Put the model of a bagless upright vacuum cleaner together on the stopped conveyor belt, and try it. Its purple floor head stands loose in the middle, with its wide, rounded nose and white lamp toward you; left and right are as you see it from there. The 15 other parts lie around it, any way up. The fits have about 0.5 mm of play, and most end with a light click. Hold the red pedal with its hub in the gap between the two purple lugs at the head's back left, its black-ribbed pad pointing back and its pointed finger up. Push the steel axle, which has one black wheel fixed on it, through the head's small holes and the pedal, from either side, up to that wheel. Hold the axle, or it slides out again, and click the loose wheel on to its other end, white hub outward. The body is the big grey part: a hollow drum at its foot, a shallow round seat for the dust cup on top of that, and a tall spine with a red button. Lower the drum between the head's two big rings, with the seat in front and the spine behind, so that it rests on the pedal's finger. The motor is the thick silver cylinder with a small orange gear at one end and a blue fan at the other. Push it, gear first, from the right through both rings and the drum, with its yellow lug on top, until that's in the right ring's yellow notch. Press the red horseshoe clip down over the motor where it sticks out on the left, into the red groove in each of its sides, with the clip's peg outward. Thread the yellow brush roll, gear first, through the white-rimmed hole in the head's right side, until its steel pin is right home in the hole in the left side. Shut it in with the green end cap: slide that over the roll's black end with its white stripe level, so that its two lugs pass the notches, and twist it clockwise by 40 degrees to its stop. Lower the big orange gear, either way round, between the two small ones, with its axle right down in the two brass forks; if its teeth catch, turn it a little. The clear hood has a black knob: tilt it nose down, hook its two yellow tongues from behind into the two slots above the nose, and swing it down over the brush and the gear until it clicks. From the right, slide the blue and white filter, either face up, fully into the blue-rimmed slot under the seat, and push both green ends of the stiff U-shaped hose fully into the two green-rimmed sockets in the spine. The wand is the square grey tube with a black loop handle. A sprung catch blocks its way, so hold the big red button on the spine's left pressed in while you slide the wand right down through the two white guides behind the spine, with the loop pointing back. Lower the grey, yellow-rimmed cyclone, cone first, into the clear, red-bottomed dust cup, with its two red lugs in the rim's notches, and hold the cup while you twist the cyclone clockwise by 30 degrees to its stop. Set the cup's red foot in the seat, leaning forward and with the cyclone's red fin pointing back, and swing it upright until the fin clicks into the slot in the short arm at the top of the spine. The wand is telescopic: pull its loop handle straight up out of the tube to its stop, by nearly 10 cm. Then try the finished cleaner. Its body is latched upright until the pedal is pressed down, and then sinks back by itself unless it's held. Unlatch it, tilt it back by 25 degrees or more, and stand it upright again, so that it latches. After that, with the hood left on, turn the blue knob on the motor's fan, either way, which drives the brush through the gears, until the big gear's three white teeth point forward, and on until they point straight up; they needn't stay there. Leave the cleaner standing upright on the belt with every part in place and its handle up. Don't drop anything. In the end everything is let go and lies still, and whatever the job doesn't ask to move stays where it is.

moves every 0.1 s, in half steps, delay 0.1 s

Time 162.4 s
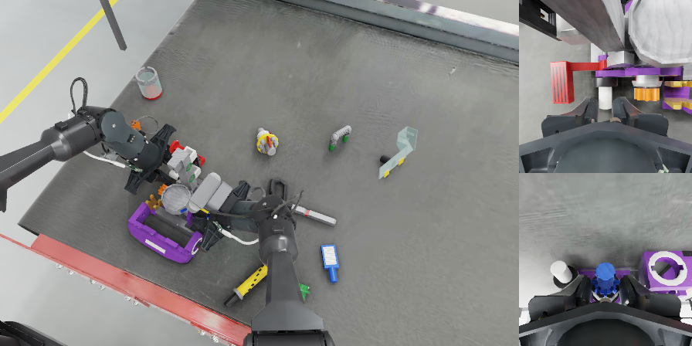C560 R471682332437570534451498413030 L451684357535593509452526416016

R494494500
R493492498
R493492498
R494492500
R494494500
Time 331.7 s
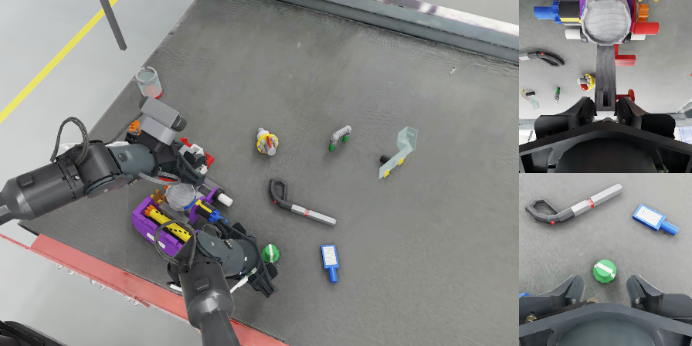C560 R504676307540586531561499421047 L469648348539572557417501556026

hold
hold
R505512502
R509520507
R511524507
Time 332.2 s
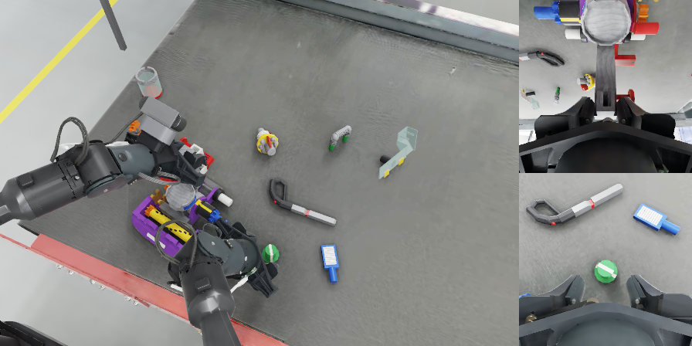C560 R504676308539587532560502420047 L469648348539572557417501556026

R512528504
R513528501
R513524499
R513524499
R511524500
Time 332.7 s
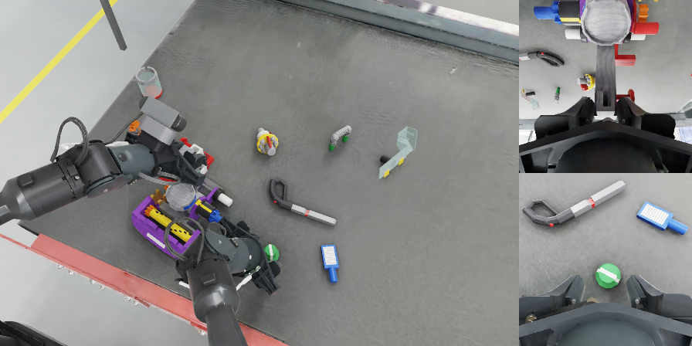C560 R505680310538587531560502420047 L469648348539572557417501556026

R511522502
R510518498
R509512496
R507510495
R507510495
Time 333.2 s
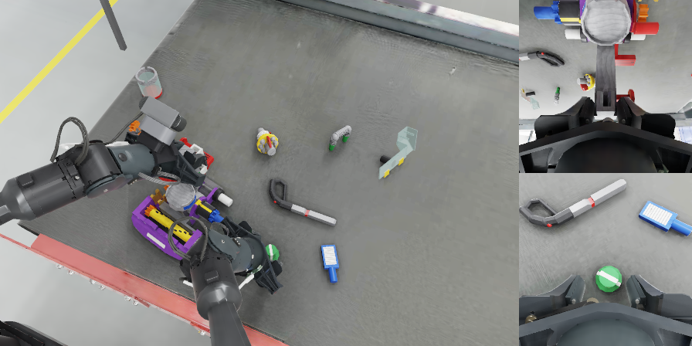C560 R506681311538587531560502420047 L469648348539572557417501556026

R506510493
R506508493
R505508496
R503504497
hold
hold
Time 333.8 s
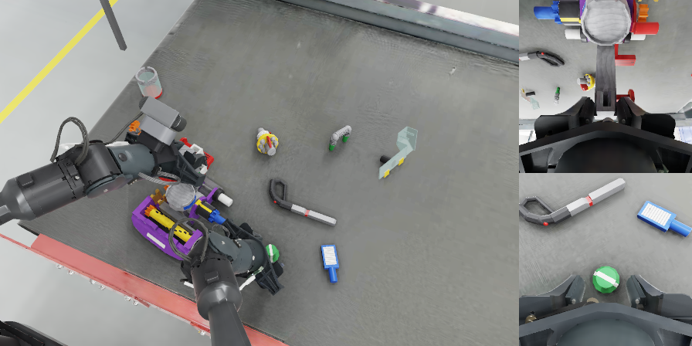C560 R507683310540587531561500420047 L469648348539572557417501556026

hold
hold
R500500500500500500460
R500500500500500500460
R500500500500500500467
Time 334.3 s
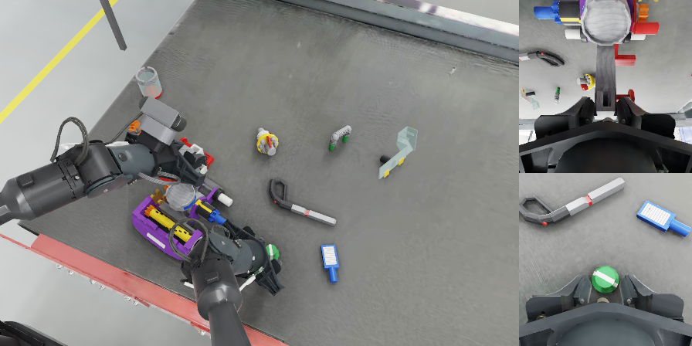C560 R507683310540587531561500420022 L469648348539572557417501556026

R500500500500500500478
R500500500500500500479
R500500500500500500479
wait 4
R500484500
R500466500
R501454504505502502490
R502444510511504507490
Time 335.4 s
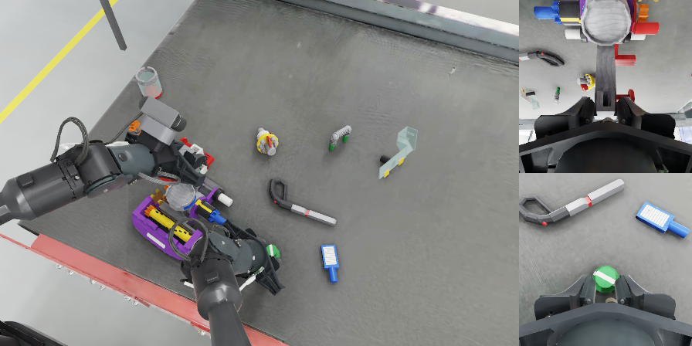C560 R507681310540586531561500421022 L469648348539572557417501556026

R503454518519508512490
R505466524525510516490
R502478529532512522490
R501484532535510523490
R501486532533510526490
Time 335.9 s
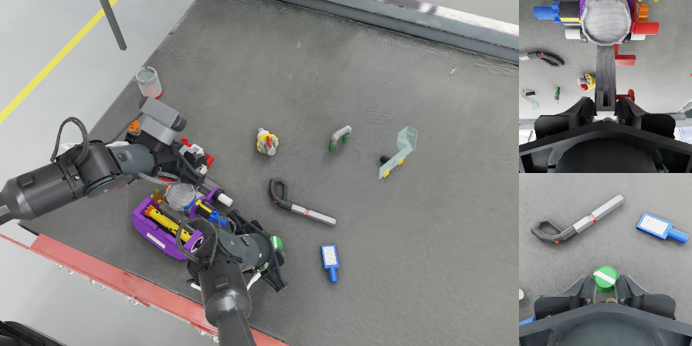C560 R509676313535585540554517418022 L469648348539572557417501556026

R499484530533508526490
R494482530534508528490
R490482530535506530490
R487482528534506532490
R485482527532506535490
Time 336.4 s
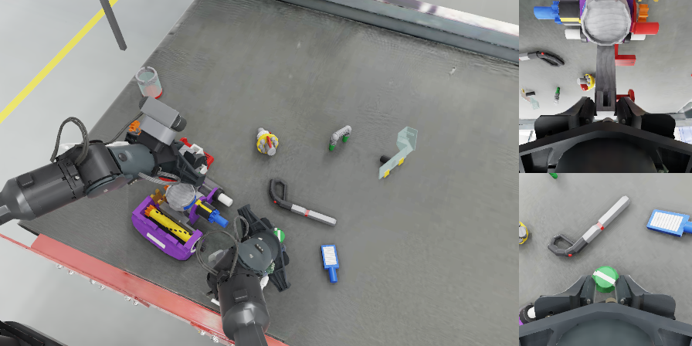C560 R510676317525581554544540420022 L469648348539572557417501556026

R479480525531506537490
R476480522532504539490
R473480519531504542490
R468480518530502544490
R464478513526502546490
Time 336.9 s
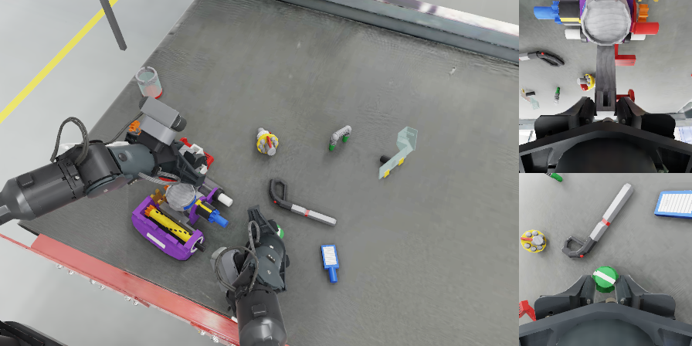C560 R508677318511575565529560426022 L469648348539572557417501556026

R462478512525502548490
R460478507523502549490
R459478505522502552490
R456476502520502552490
R456474502518502553490
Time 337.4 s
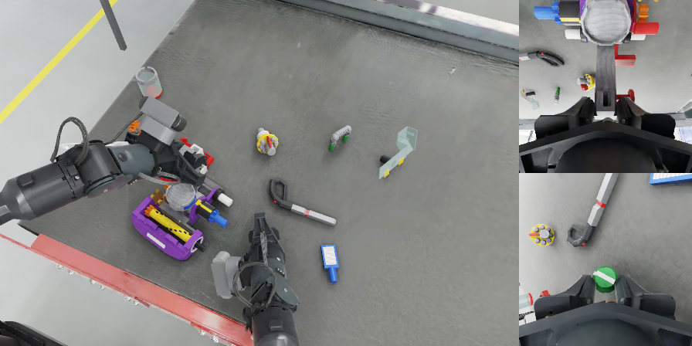C560 R504678317494570571512571431022 L469648348539572557417501556026

R455472500516502554490
R454472498514500553490
R453472494512500553490
R452470492510500554490
R452470491510500554490
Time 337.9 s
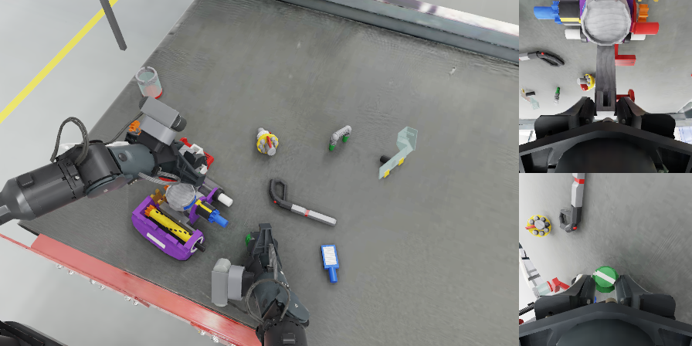C560 R499679313479565573494573432022 L469648348539572557417501556026

R453468490508500555490
R453466490505500554490
R455464489505500554490
R455464487504502556490
R456464485502502557490
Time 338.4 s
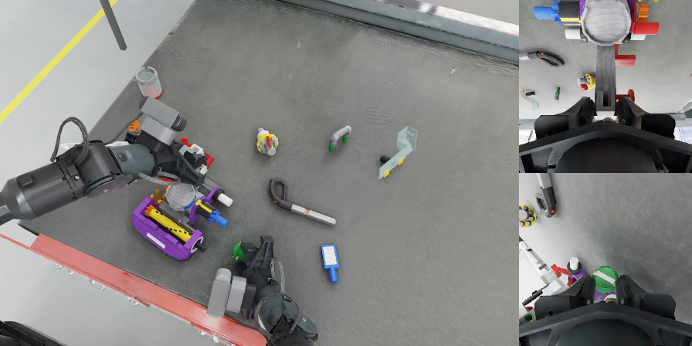C560 R493679308463560571476568430022 L469648348539572557417501556026

R456462485500502558490
R457460482500502558490
R458468490501502553490
R459474499501502549490
R464484513503502537490
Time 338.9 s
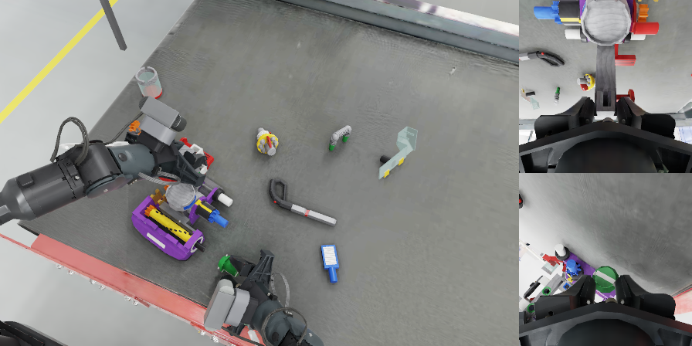C560 R486679301448552567460555426022 L469648348539572557417501556026

R473490525505506530490
R478490532507506525490
R480486531510506522490
R480480531512506521490
R482484531512506519490
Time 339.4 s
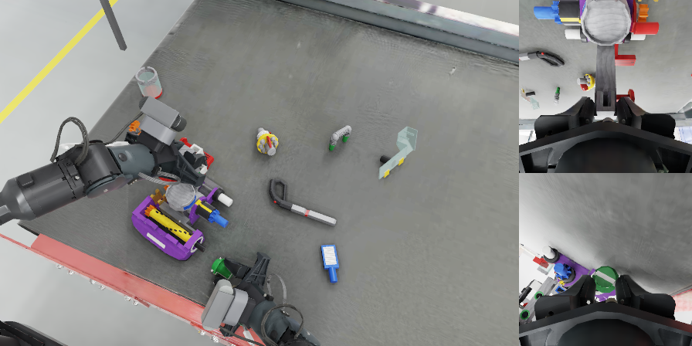C560 R484683302445551566457550425022 L469648348539572557417501556026

R483488530508506516490
R488492530508506514490
R489492528506506515490
R493492522505508513490
R494492519504508511490
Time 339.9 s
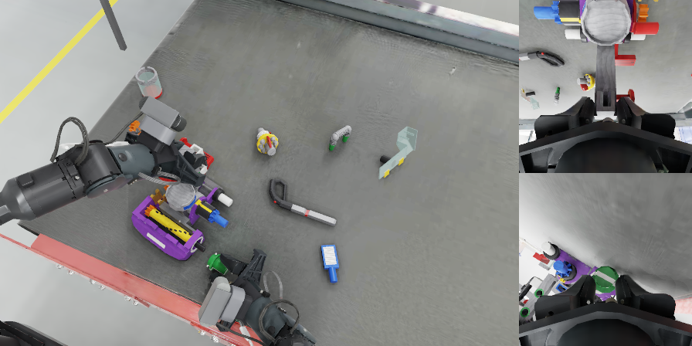C560 R482683304443547567456551426022 L469648348539572557417501556026

R496492519502508512490
R498492518502508512490
R497492516502508512490
R499492515504506509490
R499492513503506507490
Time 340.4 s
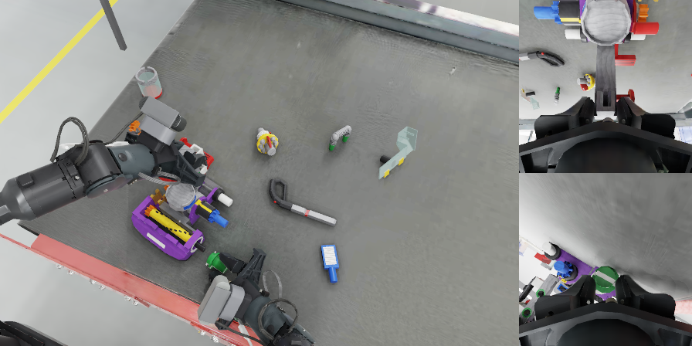C560 R481683305443546568453551427022 L469648348539572557417501556026

R500492511502504506490
R499492509502502506490
R498492507
R500492506
R500494504
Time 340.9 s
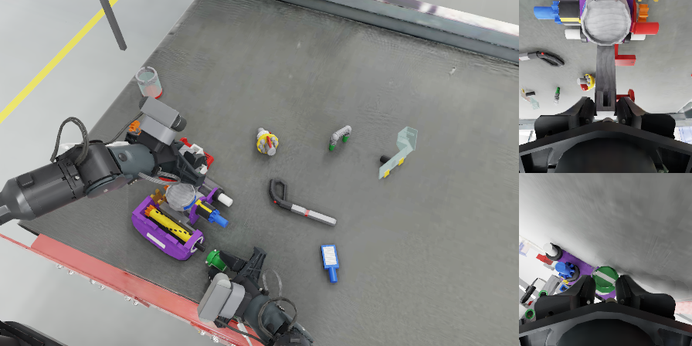C560 R481683305443545569452550428022 L469648348539572557417501556026

R500494504
R499494503
R499494503
R498494501
R493494505
R488496507503500503490
R492496507
R495496504
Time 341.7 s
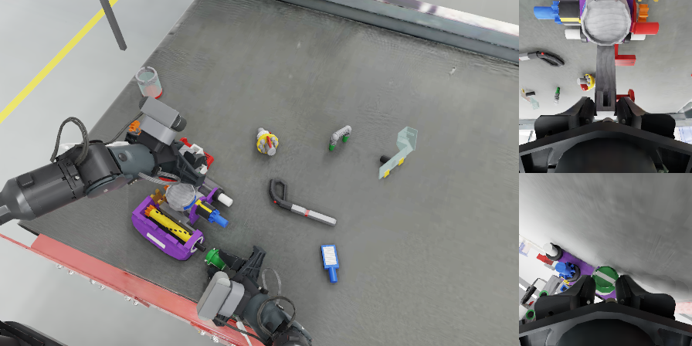C560 R480683306443544570450549428022 L469648348539572557417501556026

R496496501
R496496501
R496496500
R496496500
R497496499
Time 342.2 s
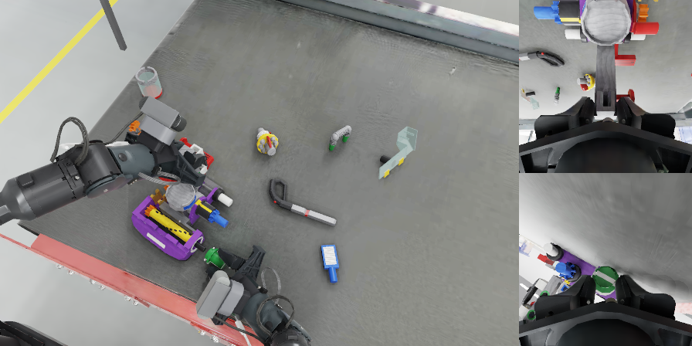C560 R480683307443544570450549429022 L469648348539572557417501556026

R498496501
R498496501
R498496501
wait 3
R497494503
R492492507
R494494507
R498496505
R501496504
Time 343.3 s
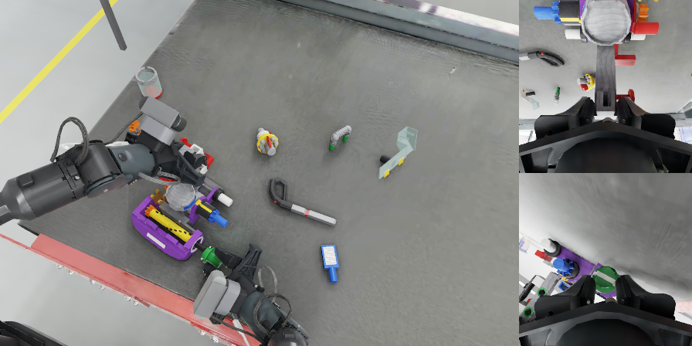C560 R479683307442543569452550428022 L469648348539572557417501556026

R503498503
R503498503
R504496505
R503496503
R503498503
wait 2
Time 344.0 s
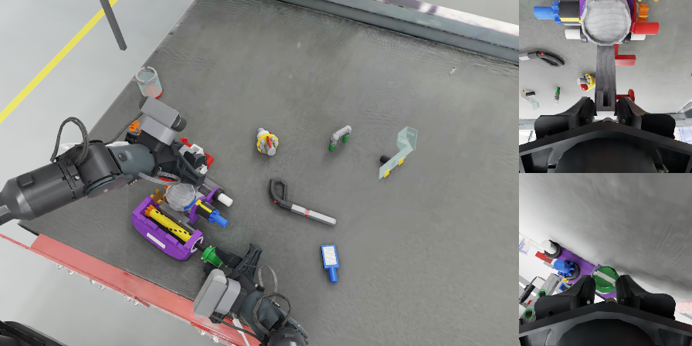C560 R479683307443543569451550428022 L469648348539572557417501556026

hold
R499496503
R497496503500502500490
R499498503
hold
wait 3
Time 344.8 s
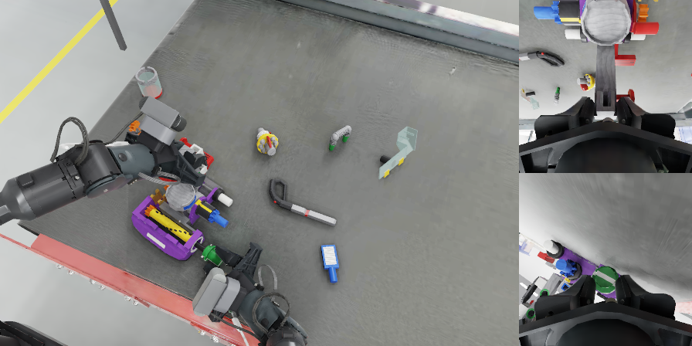C560 R479682308443543570450550429022 L469648348539572557417501556026

hold
R496500500
R494500500
R493500503
R491500505
R490500508
R487500511
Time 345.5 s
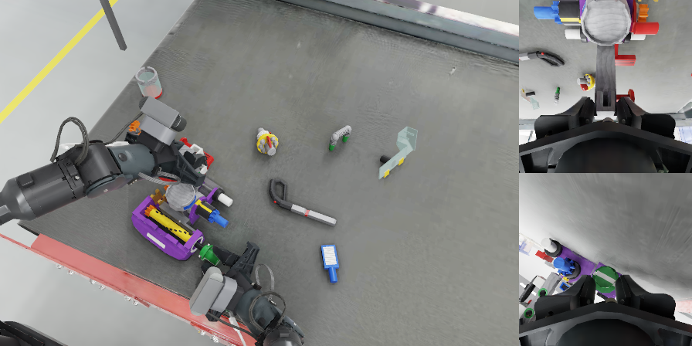C560 R477682308443543570450550429022 L469648348539572557417501556026

R488502509
R486502509
R487502511
R486500509
R488502509
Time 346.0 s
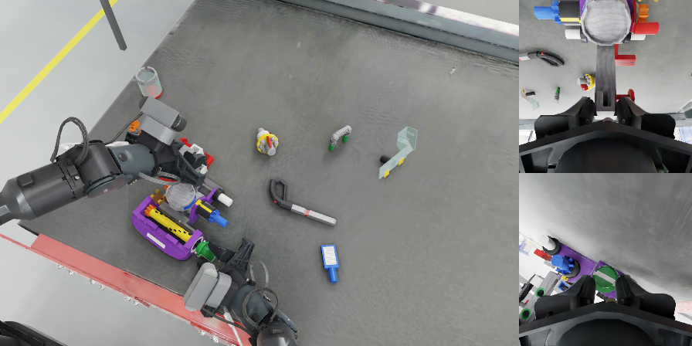C560 R475682310444544570450550429022 L469648348539572557417501556026

R490502508
R490500508
R490500508
R488500509
R486498509
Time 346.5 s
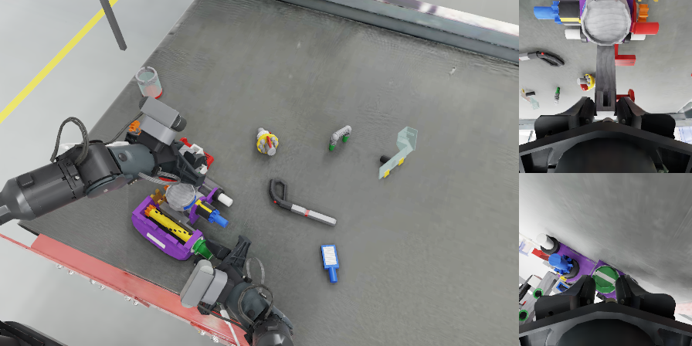C560 R474682311444545570451550429022 L469648348539572557417501556026

R487498511
R488496509
R488498509
R490500508
R489500506
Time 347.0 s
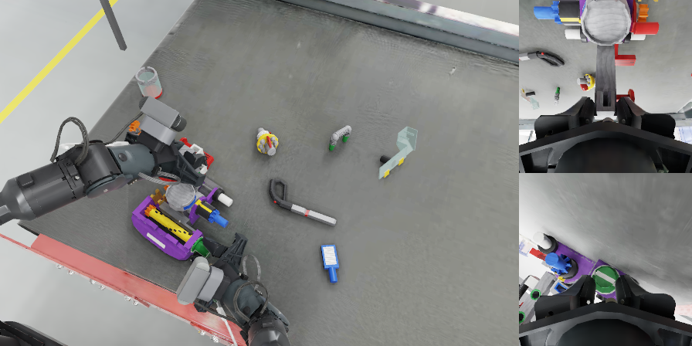C560 R472682312444545570450550429022 L469648348539572557417501556026

R500500500500500500490
hold
R500500500
hold
R498498501491500505490
R498496505483500513490
R498496505475498518490
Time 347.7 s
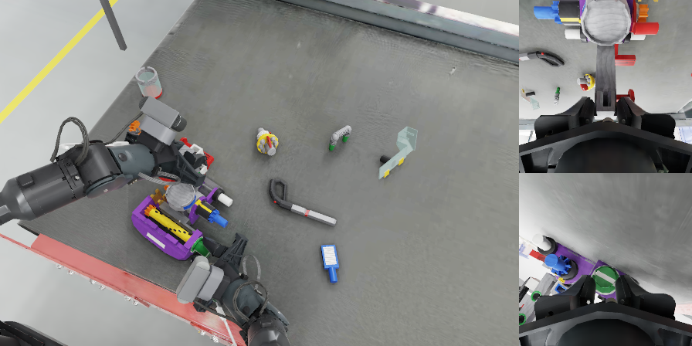C560 R472682312444545569449547428022 L469648348539572557417501556026

R498496505470498522490
R500496504466498524490
R500496504466498524490
R500496506466498524490
R500496506467498525490
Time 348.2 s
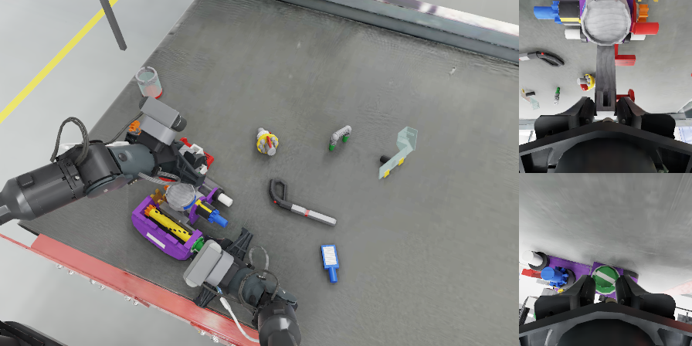C560 R472682312436552558444520420022 L469648348539572557417501556026

R500496506465500526490
R500496506465500526490
R500496506467500525490
R501494508467500525490
R500500504465500526490
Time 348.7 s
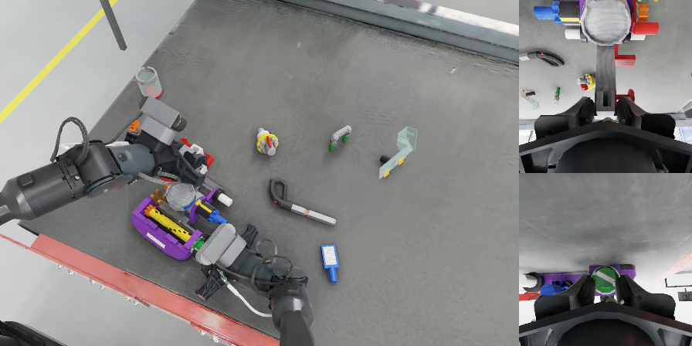C560 R473682313428553546443493418022 L469648348539572557417501556026

R498504501463500527490
R498504501473500519490
R499502503485502510490
R499502503488506509490
R498502501492506507490
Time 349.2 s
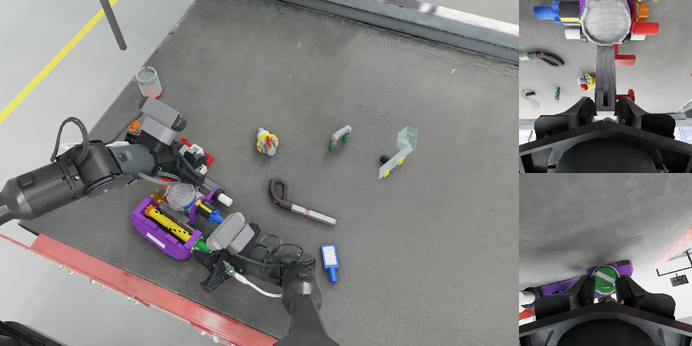C560 R473682313422551536446475419022 L469648348539572557417501556026

R498502501492506507490
R498502501492506507490
R498502501494506507490
R498502501493506505490
R498502501495504504490
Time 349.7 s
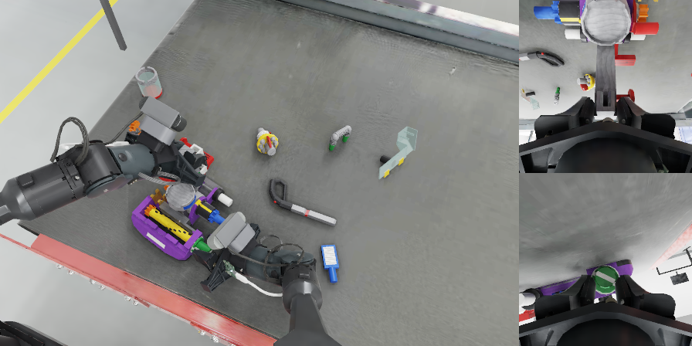C560 R473682313422551536446474420022 L469648348539572557417501556026

R498502501495504504490
R499502498497502503519 L499502503500498500527
R500504496496502501519 L497502503501498502527
R501502497500500500515 L495502504501500502521
R504504494506496493500 L487502511505504509500
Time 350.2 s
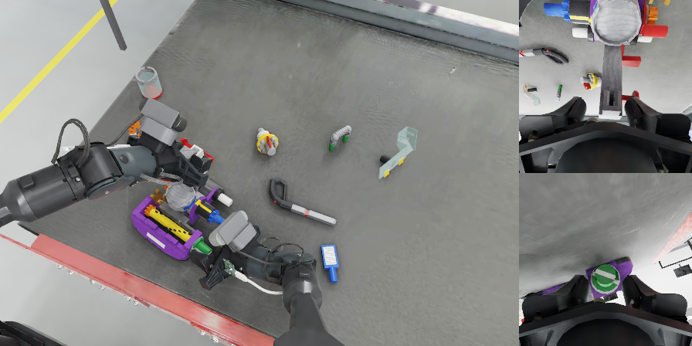C560 R472682313421549536444466424039 L470648347541572556416506554051

R513500489507494491500 L480494503506504511500
R520496486507494491500 L471486498507504512500
R528490483509492490500 L466478489507504512500
R533486481511492489500 L460474485505504513500
R533482481515492488500 L459478483506504515500
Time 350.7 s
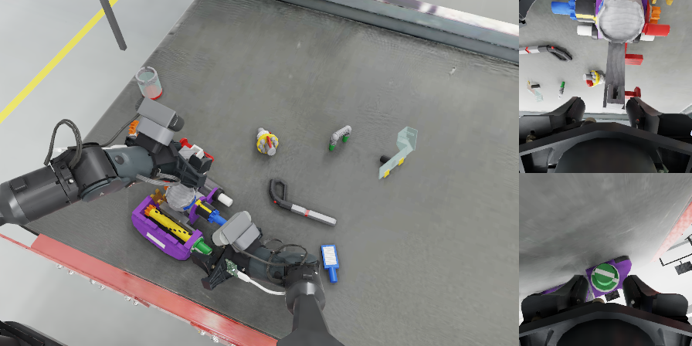C560 R475681312420549536444465425039 L470644345543571556416508554051

R533482481517490487500 L459480483504504516500
R524488484515490488500 L465488486506504515500
R517494487513490489500 L467492491506504515500
R511500489513492489500 L470496494506504515500
R510502492513492489500 L471498498506504515500
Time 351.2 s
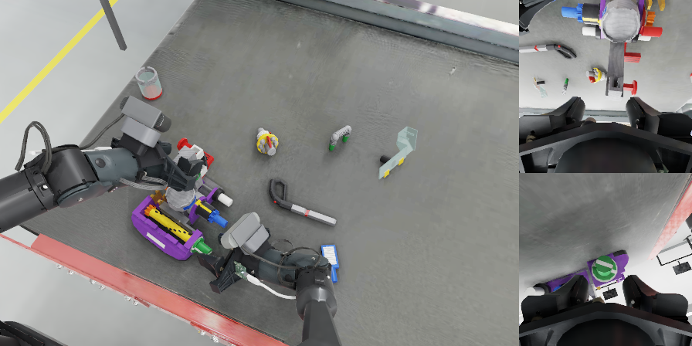C560 R477678311420548536445466424039 L467639340543570556416508554051

R510502492512492487500 L471498498504504516500
R510502492512492487500 L472502500504504516500
R509502495509494490500 L475504503506504515500
R506504498506498493500 L479506506506506515500
R504504500 L479508508506506517500
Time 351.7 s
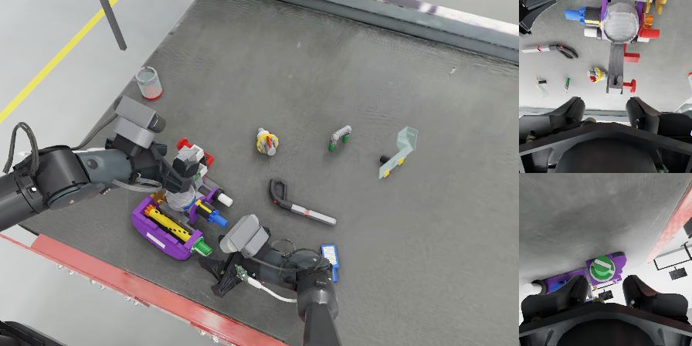C560 R478678310421549536447472420039 L466637339543571556416509554051

R503504501 L478510510506504517500
L478510510506504517500
L481508512507504512500
L485506510506504511500
L489504506502502506500
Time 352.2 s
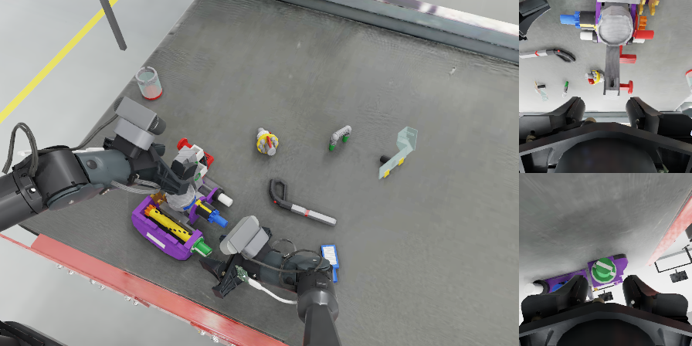C560 R479678310421550536446473420039 L465638339541572556417503556051

L495500504
hold
hold
hold
hold
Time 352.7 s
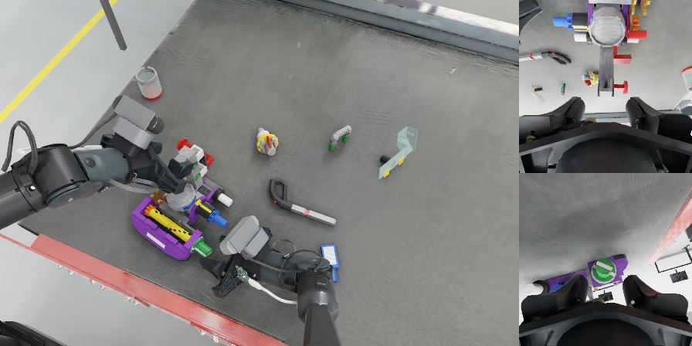C560 R479678310421550536446473420039 L463639340540572557417502556051

R512482508508506499500 L477490502503494497485
R523464517516514496500 L453482505508488493485
R535450525523520493500 L430482512512482491491
R543446529526524495500 L420482522513476489500
R540452527524522495500 L429488523514478491500
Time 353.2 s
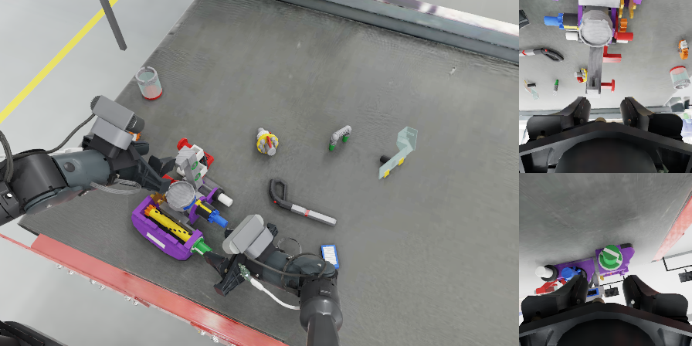C560 R483672312426548548439483423039 L454635340537568563413502549036

R542454525521524494500 L432498530514478491500
R546452525521524494500 L431506537514476491500
R545456523521524494500 L437510537512478493500
R549454522521524492500 L442522545511478494500
R550454519521526492500 L445532553509478496500
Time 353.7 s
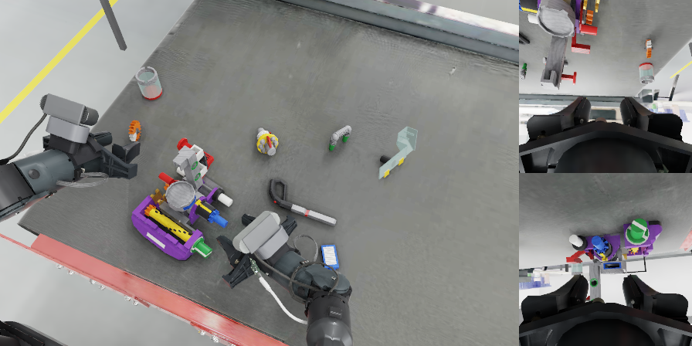C560 R491662316437542565428497431039 L438635347529560574406503534036

R549454518519526493500 L452536554507480497500
R553454516519526493500 L462546557504482499500
R557454515519528493500 L470560563501484502500
R556456513519528493500 L477570562497486503500
R561454509518530491500 L481576563493488505500
